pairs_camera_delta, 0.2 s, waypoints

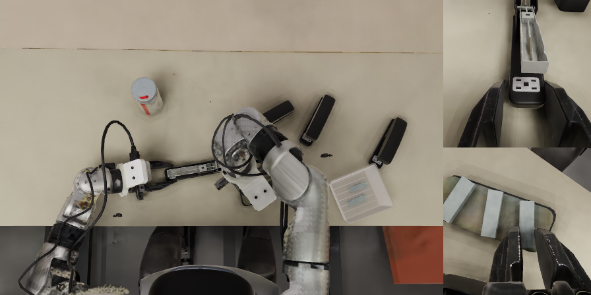R 58 88 822, 25 52 81, -82 56 -11, 12. L -111 59 844, 87 -9 48, 19 97 -16, 29. Camera 855, 3 -16 -99

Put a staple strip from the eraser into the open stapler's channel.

R: position x=-4 y=-2 z=-12 rotation rx=+0.0 ry=+0.2 rz=+4.1 grip=-3 | L: position x=+0 y=+0 z=+0 grip=-29
